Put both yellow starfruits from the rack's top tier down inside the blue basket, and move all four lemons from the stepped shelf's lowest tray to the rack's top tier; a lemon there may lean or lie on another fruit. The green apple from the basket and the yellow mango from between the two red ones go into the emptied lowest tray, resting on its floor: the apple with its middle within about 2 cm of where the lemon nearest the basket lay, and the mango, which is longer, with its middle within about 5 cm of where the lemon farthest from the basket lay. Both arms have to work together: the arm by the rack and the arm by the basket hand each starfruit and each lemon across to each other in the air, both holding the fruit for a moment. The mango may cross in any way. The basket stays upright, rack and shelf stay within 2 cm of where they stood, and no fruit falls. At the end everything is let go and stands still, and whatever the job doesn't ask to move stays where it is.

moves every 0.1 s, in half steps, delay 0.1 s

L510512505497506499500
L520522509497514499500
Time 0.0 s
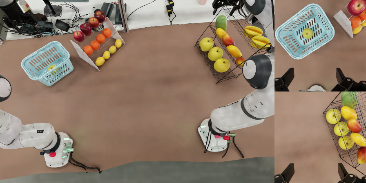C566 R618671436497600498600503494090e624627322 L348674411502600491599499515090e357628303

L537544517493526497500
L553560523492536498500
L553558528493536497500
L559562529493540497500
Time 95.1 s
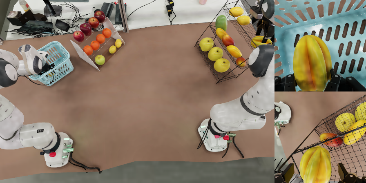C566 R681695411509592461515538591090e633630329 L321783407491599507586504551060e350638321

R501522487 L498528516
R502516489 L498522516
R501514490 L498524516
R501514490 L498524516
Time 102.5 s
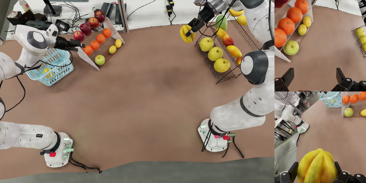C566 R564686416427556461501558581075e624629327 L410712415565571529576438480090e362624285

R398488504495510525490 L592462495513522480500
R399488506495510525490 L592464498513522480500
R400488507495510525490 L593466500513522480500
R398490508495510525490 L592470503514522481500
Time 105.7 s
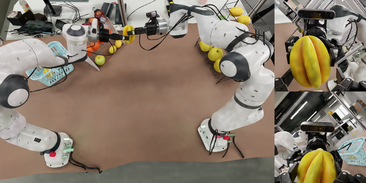C566 R480682418403497478481566573075e607638340 L488688412597522504519430431090e375632309

L516518514
L513516513
R503498498 L510516512
R503498498 L510514508
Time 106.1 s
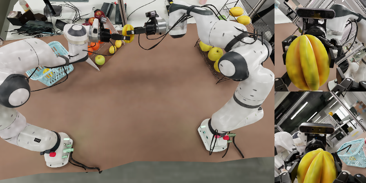C566 R480683419403496478481565573075e606638341 L490688413597522505519431431090e375633310

R502498496 L506510506
R502498496 L502504503
R502498496
R504498495 L497498502
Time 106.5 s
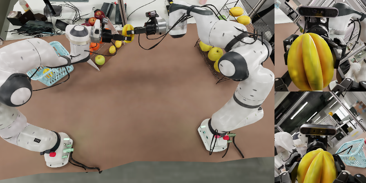C566 R480683419403496478481565573075e606638341 L491690414597523506520431431090e376633311

R504498495 L497498499
R504498495
R504498495
R504498495
R502500496
R502500496
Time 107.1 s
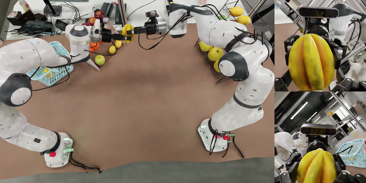C566 R480682419403496478481565574075e606638341 L491690414597523506520431431090e376633311

R502502496
R502502496
R502502496
hold
hold
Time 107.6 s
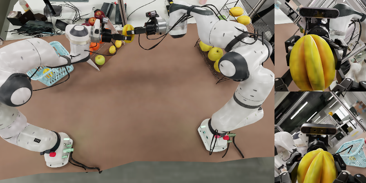C566 R480682419403497478481565573075e606638341 L491690414597523506520431431090e376633311

hold
hold
L499498498500500500460
L499498498500500500460
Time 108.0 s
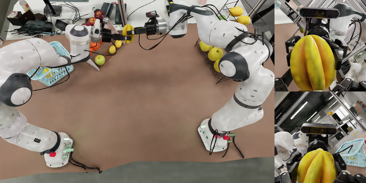C566 R480682419403497478481565573075e606638341 L491690414597523506520431431089e376633311

L499498498500500500460
L499498498500500500460
L497500499500500500460
L497500499500500500460
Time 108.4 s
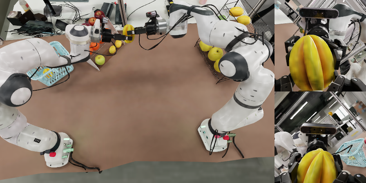C566 R480683419402497478481565573075e606638341 L491690414597522506520431431073e376633311

L497500499500500500460
hold
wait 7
R500498500498498501515
R500498500498498501515
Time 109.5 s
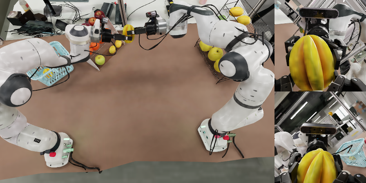C566 R480682419402497478481565573075e606638341 L491690414597523506520431431073e376633311

R500498500498498501515
R499500503500500500509
R500504507 L502500496
R500504507 L504498495
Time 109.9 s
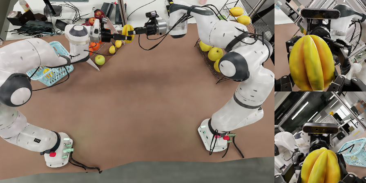C566 R480682418403496477480566572090e606638341 L490690414597523506521431431073e376633311

R500504507 L504498495
R500504507 L504498495
R500504507 L504498495
R500504507 L505500497
R499504506 L503500498
R510504508 L490498499
R520504509 L478496500
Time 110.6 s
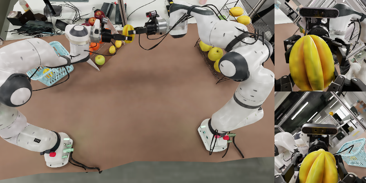C566 R480682418403496477480566573090e607638341 L491690414597522506520431431072e376633310

R548506512 L448494500497498502490
R574506515 L420494501493496504490
R568506506 L425496501492496505490
R582508502 L416504502486494511490
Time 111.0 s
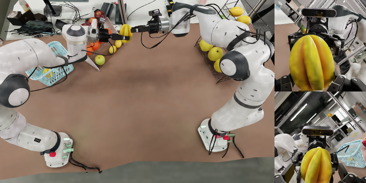C566 R485682423402495480482566573090e608638341 L485689414597522507521431431072e374632309

R589506495502494496500 L412514500479492516490
R596506491502494496500 L407520500474490519490
R604504492502494496500 L400524503472486520490
R608502490501496497500 L397526502471484521490
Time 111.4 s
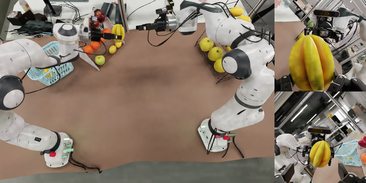C566 R497682427402495480481566573090e611637342 L474690416595528509528428437072e371630305

R608502490 L396526500468484521490
R608504490501496497500 L394528502469482522490
R608504490500494496500 L395530503469482522490
R605504490500494496500 L395530503469480522490
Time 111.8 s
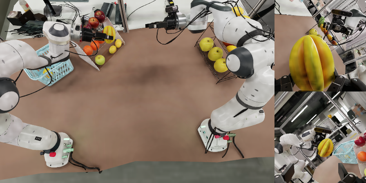C566 R511682430402495480482566573090e616636341 L459694417591538513539424449072e368628300

R592502488500494496500 L398530504471480521490
R577502486501494497500 L398532504471478521490
R566500484499494498500 L398532504471478521490
R544502479498494497500 L396534505471478521490
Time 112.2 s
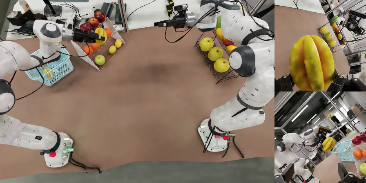C566 R524682433402495480482565574090e619636341 L445698417586548515550422463072e365626297

R527502475498494497500 L397534507472476520490
R513502472498494497500 L397534507472476520490
R508502471498494497500 L397534507474476522490
R509502473498494497500 L397534507474474522490
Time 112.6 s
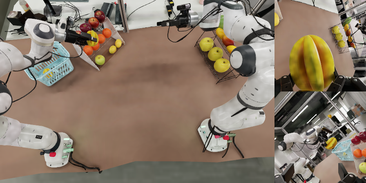C566 R528682433402495480481565574090e620636341 L430703418580557517560423478072e364626295

R509502473500496496500 L398534508474474522490
R509500477 L398536508475472521490
R506498484 L398538508476472522490
R505498490 L398538508476470522490
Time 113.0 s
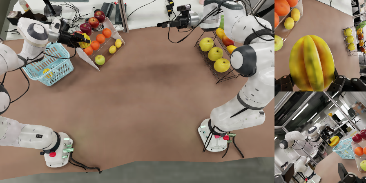C566 R528683431403496478481566573090e620635340 L416709418573566518568427493072e362625294

R501500494 L398538511477470524490
L398538511479468523490
R497504502 L399538513479468523490
R496502505 L399540513479468523490
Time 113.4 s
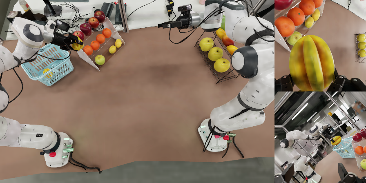C566 R529682429403497478481566573090e620634339 L403715419564575519574434510072e361625293

R496502505 L399542513479468523490
R499502506 L400542514480468525490
R499502506 L401544516480466525490
R499502506 L400546519480466525490
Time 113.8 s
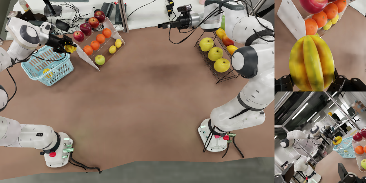C566 R529682429403497478481566573090e620634339 L389720418554582518578443526072e360625293

R499502506 L403546519482466524490
R499502506 L403550522482466524490
R499502506 L401552523483464525490
R499502506 L404550524483466525490
